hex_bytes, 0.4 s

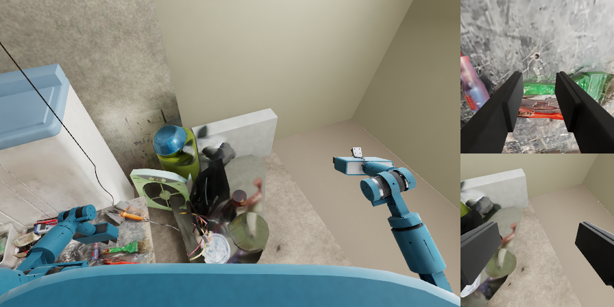R 435 647 532, 4 66 75, 100 -3 -3, 72. L -559 1019 368, 8 99 11, 98 -10 15, 32. Base. Camera 1084, -1 75 66, 100 1 0

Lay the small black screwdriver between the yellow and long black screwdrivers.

8008008008008008000002C15F77AD96D8467769148008007F9
